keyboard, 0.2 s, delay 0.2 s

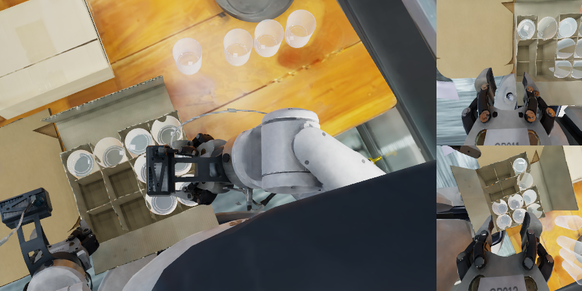R -64 951 122, -65 76 -1, -2 0 100, 58. L -245 983 32, -18 85 50, 94 -1 35, 59. Camera 1115, 0 98 17, 100 0 0

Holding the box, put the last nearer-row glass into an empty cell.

esc
